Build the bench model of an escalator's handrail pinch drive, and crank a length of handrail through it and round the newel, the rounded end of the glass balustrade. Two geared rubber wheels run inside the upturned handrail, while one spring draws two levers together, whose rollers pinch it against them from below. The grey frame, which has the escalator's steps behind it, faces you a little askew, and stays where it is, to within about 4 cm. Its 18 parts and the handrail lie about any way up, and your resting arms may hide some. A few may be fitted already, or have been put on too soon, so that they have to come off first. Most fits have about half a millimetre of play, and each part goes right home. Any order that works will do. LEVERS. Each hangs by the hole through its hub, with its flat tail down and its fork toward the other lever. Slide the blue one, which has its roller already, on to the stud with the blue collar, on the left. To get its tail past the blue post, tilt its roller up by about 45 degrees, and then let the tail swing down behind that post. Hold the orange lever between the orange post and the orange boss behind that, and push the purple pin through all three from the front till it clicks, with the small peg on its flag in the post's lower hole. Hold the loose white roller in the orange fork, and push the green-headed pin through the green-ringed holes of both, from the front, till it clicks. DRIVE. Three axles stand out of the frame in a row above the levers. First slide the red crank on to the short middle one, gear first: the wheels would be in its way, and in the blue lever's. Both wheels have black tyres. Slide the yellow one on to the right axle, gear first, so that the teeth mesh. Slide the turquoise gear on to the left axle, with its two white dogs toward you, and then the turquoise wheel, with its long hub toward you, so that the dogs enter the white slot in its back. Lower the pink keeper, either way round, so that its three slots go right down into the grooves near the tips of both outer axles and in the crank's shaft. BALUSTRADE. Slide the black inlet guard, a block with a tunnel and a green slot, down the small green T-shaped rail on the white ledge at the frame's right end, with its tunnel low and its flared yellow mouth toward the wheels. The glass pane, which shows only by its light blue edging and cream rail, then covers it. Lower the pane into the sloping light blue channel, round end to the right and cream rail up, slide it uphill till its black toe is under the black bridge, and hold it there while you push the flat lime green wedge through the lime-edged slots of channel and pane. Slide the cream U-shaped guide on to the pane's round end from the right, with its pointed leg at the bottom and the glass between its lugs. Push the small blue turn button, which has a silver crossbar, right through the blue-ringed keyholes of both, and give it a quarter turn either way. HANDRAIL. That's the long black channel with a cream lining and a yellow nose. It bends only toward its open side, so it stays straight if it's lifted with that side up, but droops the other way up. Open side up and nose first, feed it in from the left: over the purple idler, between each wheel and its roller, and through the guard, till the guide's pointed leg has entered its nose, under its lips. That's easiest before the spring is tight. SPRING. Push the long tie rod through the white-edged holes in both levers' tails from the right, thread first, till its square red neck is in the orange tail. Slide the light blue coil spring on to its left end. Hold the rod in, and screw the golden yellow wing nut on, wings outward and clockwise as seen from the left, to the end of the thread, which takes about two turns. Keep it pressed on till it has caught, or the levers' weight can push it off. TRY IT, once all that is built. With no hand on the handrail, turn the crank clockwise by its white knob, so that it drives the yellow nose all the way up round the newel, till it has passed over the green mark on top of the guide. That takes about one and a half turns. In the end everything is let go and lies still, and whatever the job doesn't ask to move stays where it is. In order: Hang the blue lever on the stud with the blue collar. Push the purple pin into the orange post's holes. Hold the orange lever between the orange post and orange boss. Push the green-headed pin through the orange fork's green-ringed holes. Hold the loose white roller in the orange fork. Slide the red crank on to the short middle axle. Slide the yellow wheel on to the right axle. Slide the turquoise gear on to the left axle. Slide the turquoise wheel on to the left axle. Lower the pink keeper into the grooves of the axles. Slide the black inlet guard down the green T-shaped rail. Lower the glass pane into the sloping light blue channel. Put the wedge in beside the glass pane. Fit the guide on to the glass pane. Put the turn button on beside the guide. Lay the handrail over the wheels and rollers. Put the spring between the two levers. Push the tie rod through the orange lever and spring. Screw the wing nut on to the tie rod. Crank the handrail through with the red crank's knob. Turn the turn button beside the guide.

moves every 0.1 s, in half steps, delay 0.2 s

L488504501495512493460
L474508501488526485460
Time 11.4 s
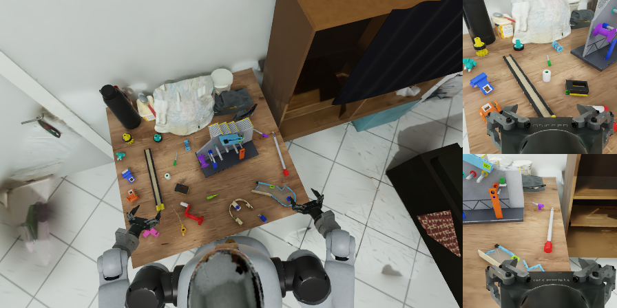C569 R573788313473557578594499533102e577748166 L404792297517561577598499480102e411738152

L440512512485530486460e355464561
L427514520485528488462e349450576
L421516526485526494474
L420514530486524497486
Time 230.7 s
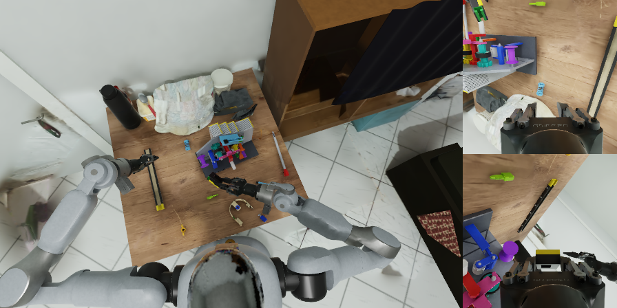C569 R479767319408523530462435435040e625739248 L414757340530584545421548462036e351698224

R554496524485510512490e517472474
R552498526483508512490
R559494528476508518490
R551500530485508510490
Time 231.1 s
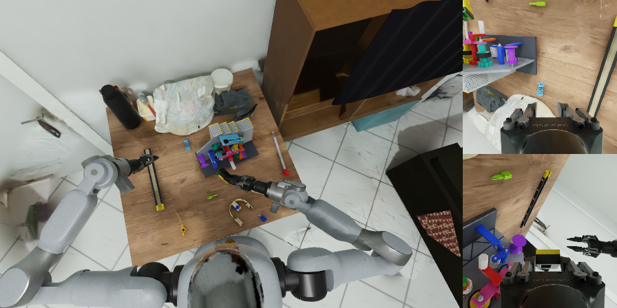C569 R490764323407517532468421448040e629732243 L414757340530584545421548462036e351698224

R549506529483508510490
R557500534476508518490
R551504534483508512490
R546508537483508510490
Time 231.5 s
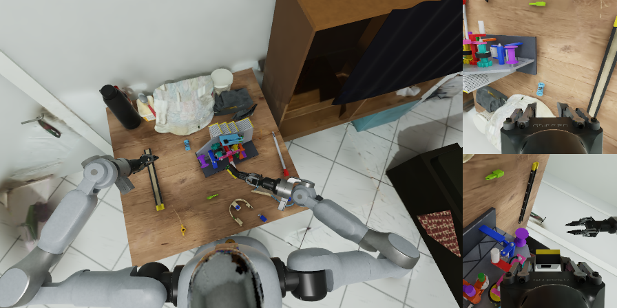C569 R499763328407512535474412461040e630728241 L414757340530584545421548462036e351698224

R550506544478508518490
R546508541485506512490
R539512546483506512490
R540510555478506518490
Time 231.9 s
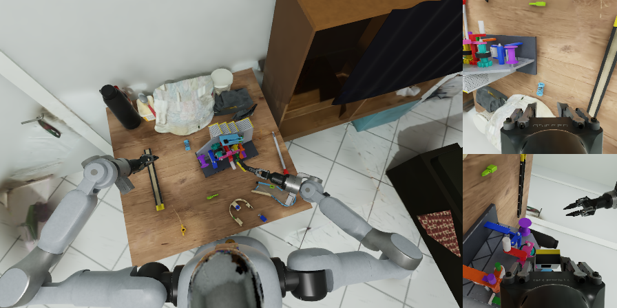C569 R508763335408508538482405475040e631727241 L414757340530584545421548462036e351698224

R539512552482508514490
R530516558485506510490
R523518563485504512490
R524522573484506514490e471552525
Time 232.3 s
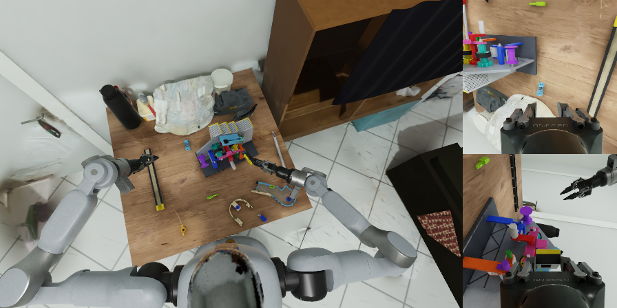C569 R515766344409503540491401489040e629731243 L414757340530584545421548462036e351698224

R510528572489506509490
R497524566494504503490
R490516555
R493514546498502502490
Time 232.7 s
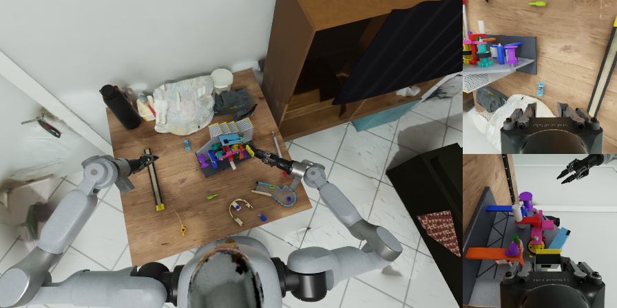C569 R517770357409501542499400498040e624740248 L414757340530584545421548462036e351698224

R497512532
R488506521e493498527
R486504517e499490526
R487500513
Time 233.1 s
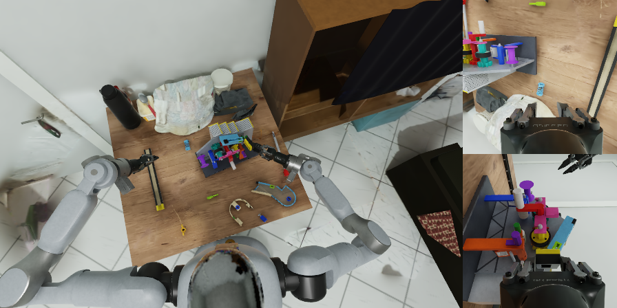C569 R515773365410500543500400500040e619746254 L414757340530584545421548462036e351698224

R491500511
R491500509
R491500509
R491500509e500490518
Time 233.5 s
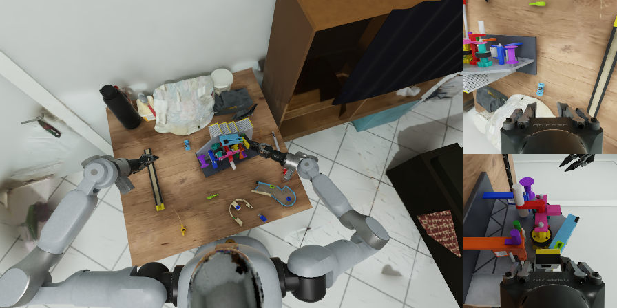C569 R512773367410501543499400500040e618745258 L414757340530584545421548462036e351698224

R491500509e502486520
R494498503
R498496500
hold
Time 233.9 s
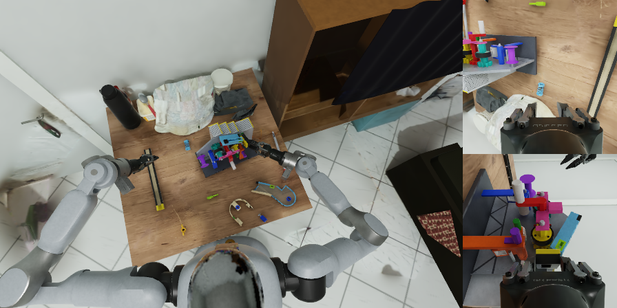C569 R510773369410501543499400500040e618744260 L414757340530584545421548462036e351698224

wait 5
R498498504500510502490
R497498506500520502490
R498506502500524500490
R500508502500524498490
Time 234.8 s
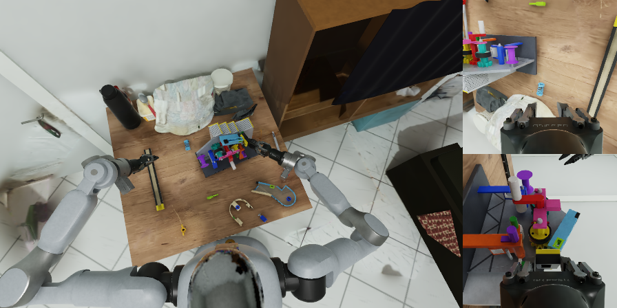C569 R510772370412500548500400500040e618744259 L414757340530584545421548462036e351698224

R500506500498514498490
R502504500
R504502502
R504504502
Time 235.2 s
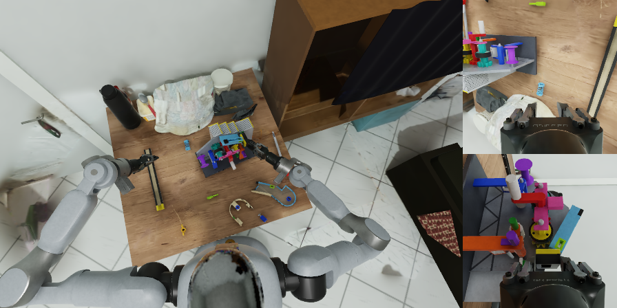C569 R509773370419500558500400500040e619745255 L414757340530584545421548462036e351698224

R504504502
R504504502
R504504500
R504504500
R502504500
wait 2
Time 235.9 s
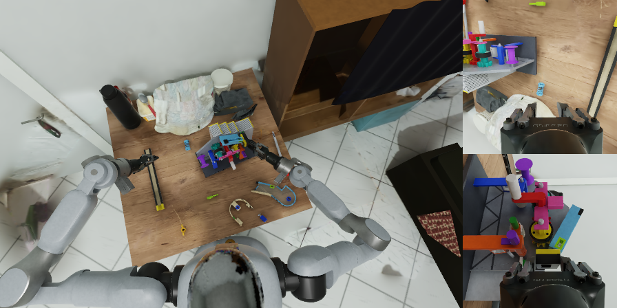C569 R510773370419500559500400500040e620744255 L414757340530584545421548462036e351698224

R500504502
R500504504
R500506502
R498506502
R498506500
R498508500
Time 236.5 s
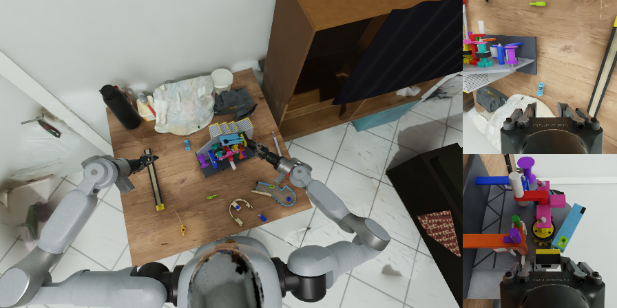C569 R510774370419501559499400500040e619745255 L414757340530584545421548462036e351698224

R498510500
R500512500
R500510500
R500512500
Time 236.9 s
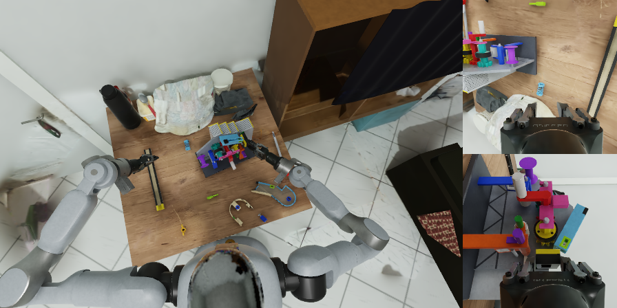C569 R510775370419500559500400500040e619745255 L414757340530584545421548462036e351698224

R500510500
R500510500
R500510500
R500510500
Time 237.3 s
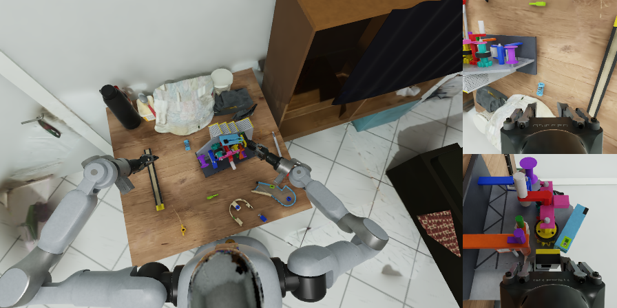C569 R510775370419499559500400499040e619746255 L414757340530584545421548462036e351698224

R500510500
R500510500
R500510500
R500510500
R500510500
R500510500
R500510500
R500510500
R500510500
R500506500
R500502500
R500498500
R500494500502500500490
R500496500
R500496500500502500490
R498502500
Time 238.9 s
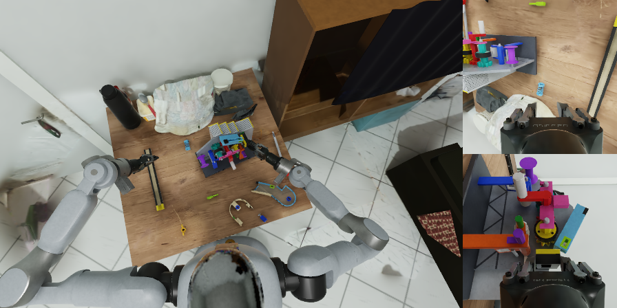C569 R510775370419500559500400499040e619745255 L414757340530584545421548462036e351698224

R496504498
R498504500
R498504502
R500504502
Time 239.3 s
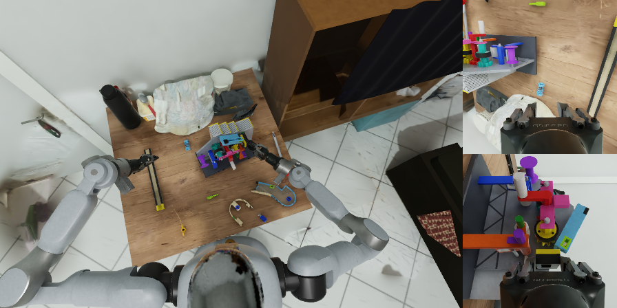C569 R510775370420500559499400499040e619746255 L414757340530584545421548462036e351698224

R502504500
R500504500
R500506500
R498506500
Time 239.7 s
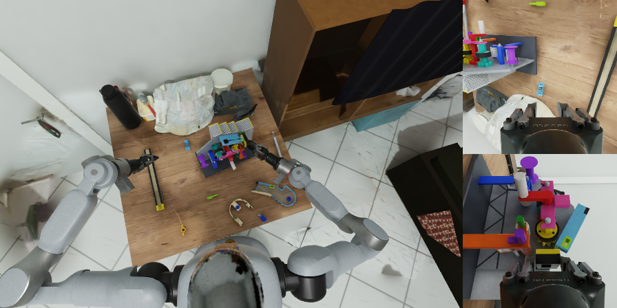C569 R510776370419500559500400499040e619746255 L414757340530584545421548462036e351698224

R500506500
hold
hold
hold
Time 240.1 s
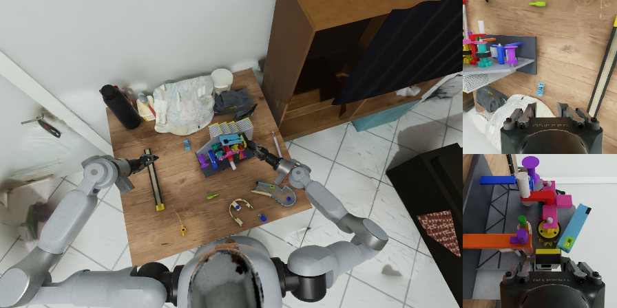C569 R510777370420500559500400499040e618746255 L414757340530584545421548462036e351698224

hold
R500508500
R500512500
R500510500
R500506500
R500506500
R500510500
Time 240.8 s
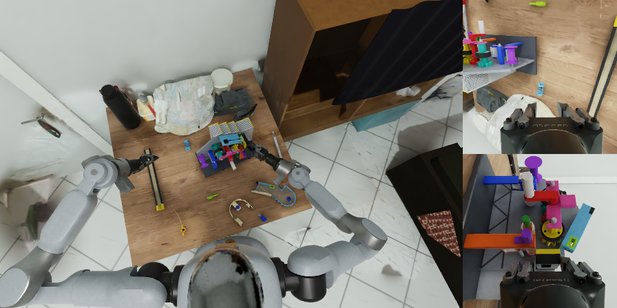C569 R510778370420500559500400499040e618747255 L414757340530584545421548462036e351698224

R500510500
R500508500
R500508500
R500504500
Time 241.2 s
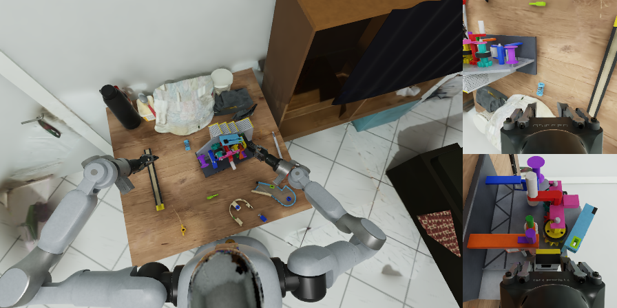C569 R510780370420500559500400499040e617747255 L414757340530584545421548462036e351698224

hold
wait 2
R500502500498500500515
R500502500498500500515
R498502500500500500514
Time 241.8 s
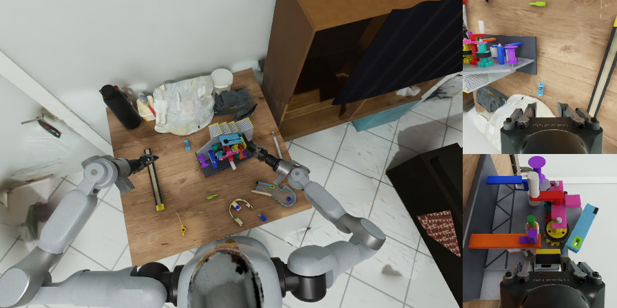C569 R510780370420500559500400499040e617748255 L414757340530584545421548462036e351698224

R498498500500500500505
hold
hold
hold
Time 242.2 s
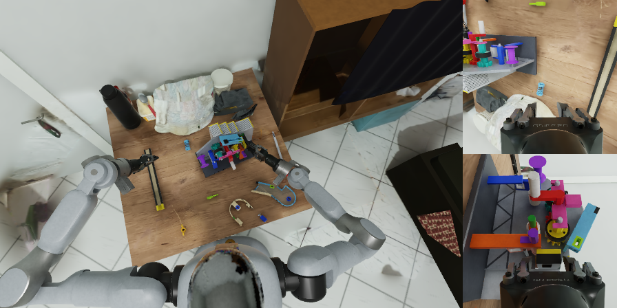C569 R510781370420500560500400500054e617748255 L414757340530584545421548462036e351698224

hold
R511498493
R522498486502500500500
R541500470
R553502459
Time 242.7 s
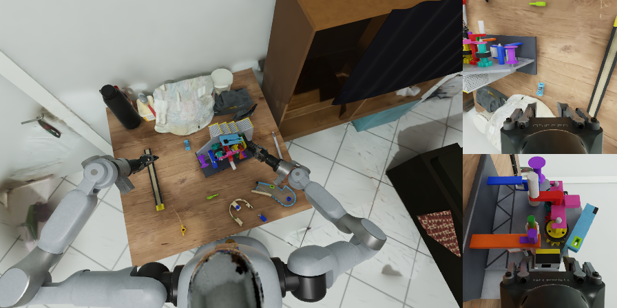C569 R511780370420500560500400500054e618746255 L414757340530584545421548462036e351698224

R546502465
R536512464503496490522
R535520457508492481522
R535526459511490471516
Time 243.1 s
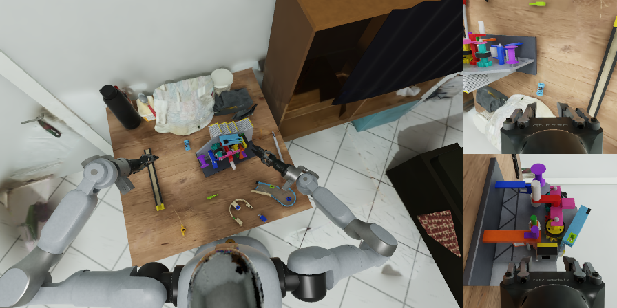C569 R520781363419500559498400499057e623740249 L414757340530584545421548462036e351698224

R524524466512490467505
R519518470512488467500
R517514470511486469500
R519516472512488467500
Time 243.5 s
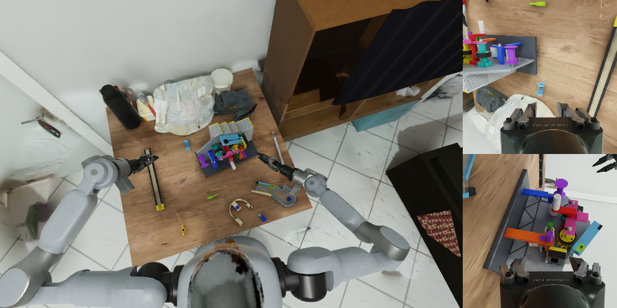C569 R526786355417513554478403490076e628732246 L414757340530584545421548462036e351698224

R517518470514488467500
R518516468513486469500e512468485
R520516468511486469500
R522516468511486469500
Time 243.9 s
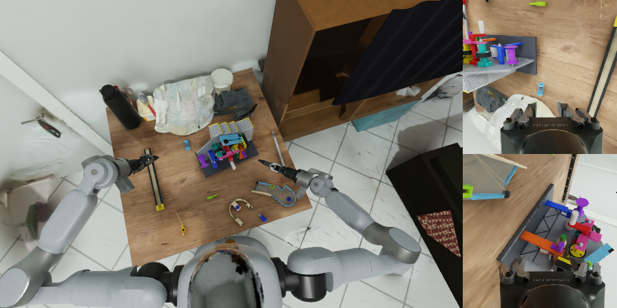C569 R529790349417528548458412478076e631724245 L414757340530584545421548462036e351698224

R520516466512486467500
R522516466510486467500
R520514462509484469500
R522516462511484469500
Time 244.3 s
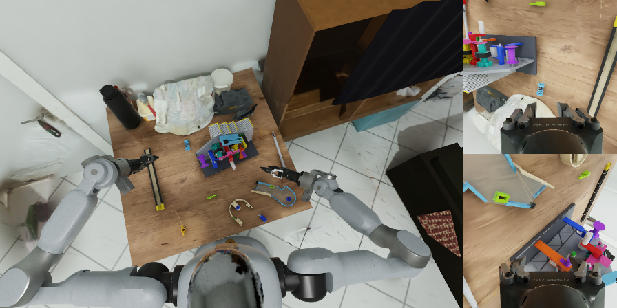C569 R534794343421544543441426467076e633717242 L414757340530584545421548462036e351698224

R522516460509484469500
R522516460509484469500
R522516460509484469500
R525516456507482469500
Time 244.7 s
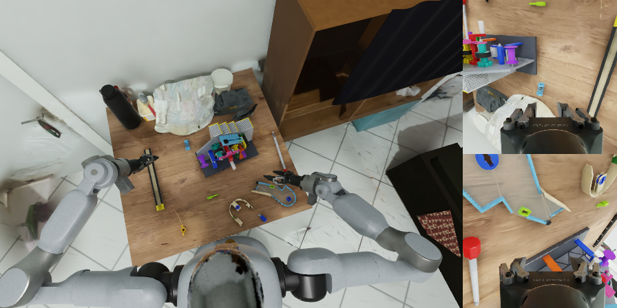C569 R539798335428559538431444454076e635709240 L414757340530584545421548462036e351698224

R525514456507482469500
R527514459507482469500
R525514454507482471500
R527512457505482472500
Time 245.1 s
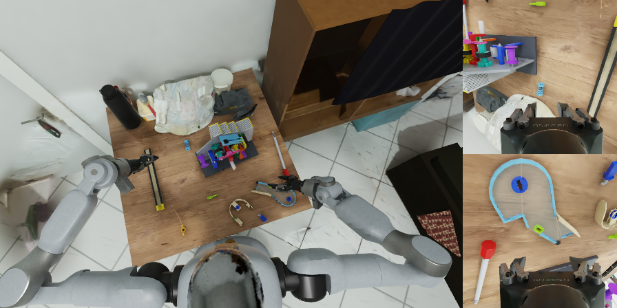C569 R545801327439572534426464443076e636702238 L414757340530584545421548462036e351698224

R522510460503484474500
R517506472502488480500
R512504477501490488500
R514506481501494490500
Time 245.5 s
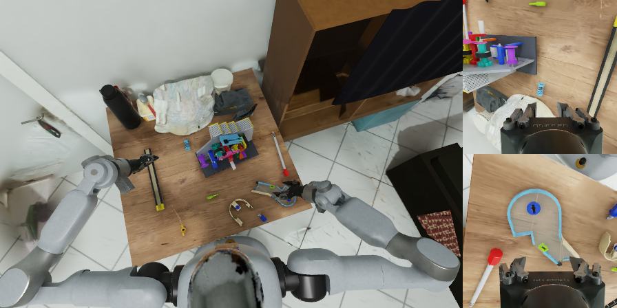C569 R550804319450582530428481433076e636696236 L414757340530584545421548462036e351698224

R512506483501494492500
R508506485501496494500
R507504487501496494500
R505504487501496494500
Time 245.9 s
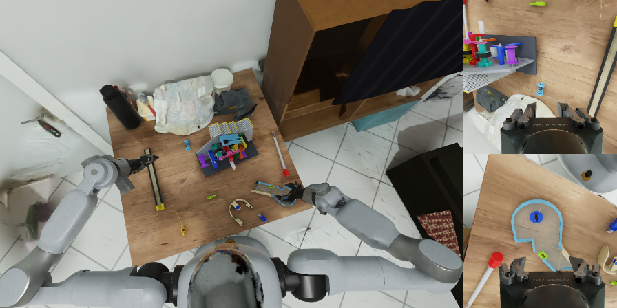C569 R553805316455584529430486430076e636694235 L414757340530584545421548462036e351698224

R507504487499496494500
R507506487499496494500
R505504492
R500502496
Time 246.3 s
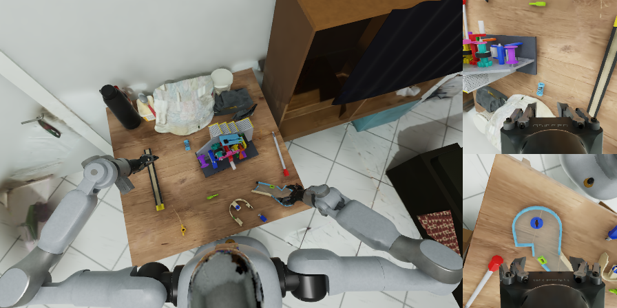C569 R555806314458586527432490427076e636692235 L414757340530584545421548462036e351698224

hold
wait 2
R493516505
R489528511
R487530513502500502500
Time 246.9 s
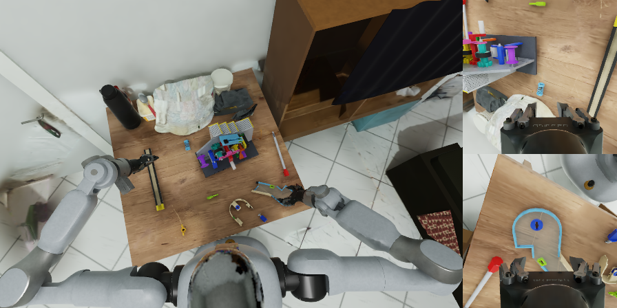C569 R555806313458587527432490427076e636693235 L414757340530584545421548462036e351698224

R493520507
R494516503
R493516505
R493516505
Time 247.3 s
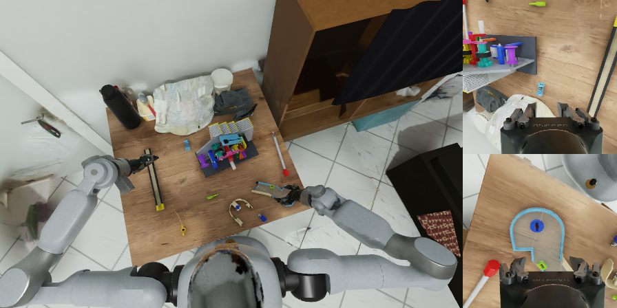C569 R553811315458586528432490427076e636699237 L414757340530584545421548462036e351698224

R495514506
R496512504
R496508502
R496510502
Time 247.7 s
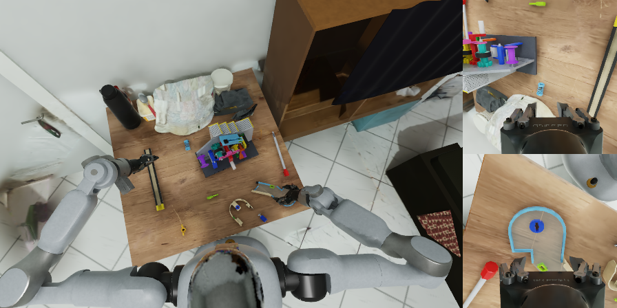C569 R551813316458586528432490427076e636702238 L414757340530584545421548462036e351698224

R496510504
R498510504
R500506502500500500460
R500504500500500500460
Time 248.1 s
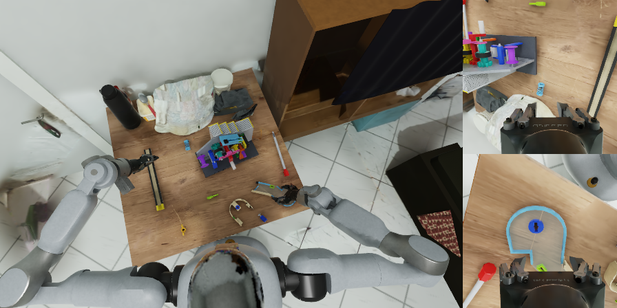C569 R550815316458586528432490427076e636704238 L414757340530584545421548462036e351698224

R500502500500500500460
R500502500500500500460
R500502500500500500460
R500502500500500500460
